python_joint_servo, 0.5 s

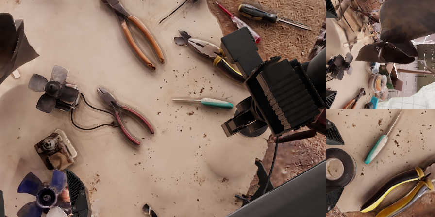R joints -38 -62 74 -136 -136 20 -83, 214 -158 44, 0 0 -100, 6 -100 0, 69. L joints 72 10 8 -148 7 -2 -3, 267 230 178, 95 -13 -27, -14 -99 -3, 108. Camera 169 47 811, 17 -7 -98, -39 -92 0
right.servo_j([-0.668, -1.076, 1.285, -2.374, -2.365, 0.353, -1.444])
right.gripper.move(0.069)
left.servo_j([1.250, 0.178, 0.135, -2.584, 0.130, -0.030, -0.060])
left.gripper.move(0.108)

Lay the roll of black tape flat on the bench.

right.servo_j([-0.734, -0.898, 1.432, -2.383, -2.323, 0.474, -1.543])
right.gripper.move(0.050)
